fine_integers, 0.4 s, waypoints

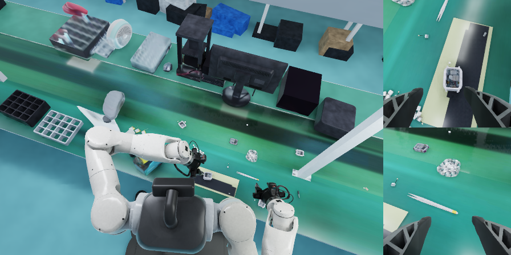R 196 -418 99, 72 3 -69, 6 -100 2, 54. L 283 -113 106, -1 -51 -86, -100 3 0, 51. Camera -109 -44 1219, 49 -1 -87, 1 -100 2
19631,-41767,9890,-28853,-967,-12326,5362,28342,-11306,10604,18864,-19505,5199,5124

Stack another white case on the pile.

14030,-42292,6510,-30230,4710,-10859,5286,33364,970,17978,19782,-16611,7409,5238
